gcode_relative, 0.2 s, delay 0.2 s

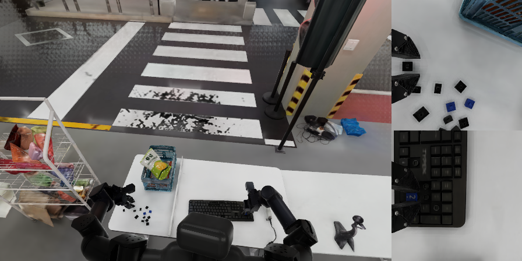R 413 -293 43, 4 0 -100, 5 -100 0, 14. L 424 475 32, 11 -33 -94, -95 -32 0, 24. Camera -101 31 1332, 69 3 -72, 6 -100 2

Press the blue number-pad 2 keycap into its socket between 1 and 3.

T1 G91 G1 X-0.5 Y0.2 Z-3.2 A0.0 B0.0 C0.0 S0.0
T2 G91 G1 X0.2 Y0.5 Z-3.8 A0.0 B0.0 C0.0 S23.7
